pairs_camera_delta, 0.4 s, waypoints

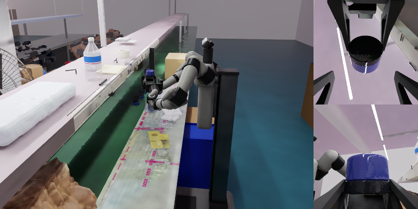R -46 -194 1913, 12 -42 -90, -99 5 -16, 57. L -34 -168 1853, -16 -70 69, -99 6 -16, 82. Camera 834, 0 -94 -34

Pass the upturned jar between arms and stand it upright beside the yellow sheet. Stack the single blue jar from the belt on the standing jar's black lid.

R: position x=+0 y=-1 z=-1 rotation rx=+0.0 ry=-0.4 rz=-0.3 grip=-12 | L: position x=-1 y=-2 z=+2 grip=-5
